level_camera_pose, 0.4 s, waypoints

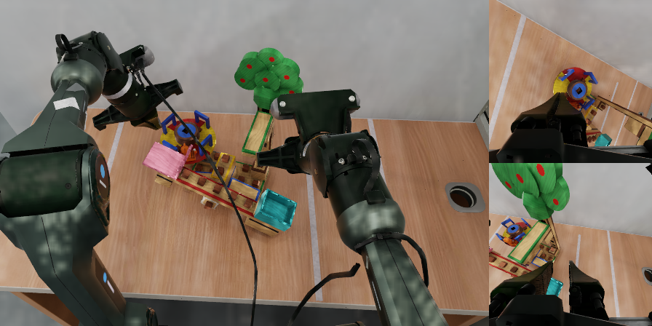R 96 510 389, -7 77 64, 99 0 11, 25. L -174 568 505, 23 94 26, 91 -30 27, 0. Camera 712, 0 81 58, 100 0 0
R524628347493577564599500511025 L457642376523594526591470527000

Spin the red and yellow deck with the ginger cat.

L461638384524593529591469526000
